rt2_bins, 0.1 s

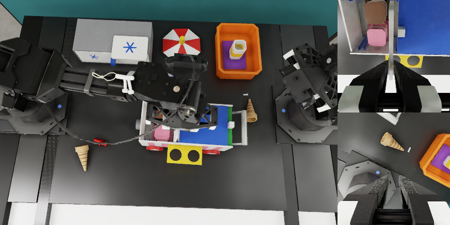R 0 -296 232, 0 17 -98, 86 50 9, 17. L -95 -12 221, 0 5 -100, -5 -100 -5, 6. Camera -219 13 791, 26 0 -97, 3 -100 1

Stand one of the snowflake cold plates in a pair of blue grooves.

0 128 128 128 128 128 128 181 128 128 125 128 128 128 255
